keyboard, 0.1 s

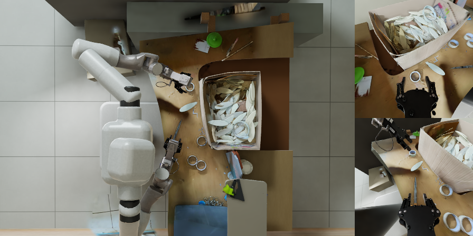R 22 1926 -142, 25 71 66, 94 -1 -35, 41. L 86 1924 141, 65 70 -30, -42 0 -91, 69. Camera 1989, 2 100 -2, 100 -2 0

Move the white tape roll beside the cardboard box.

esc
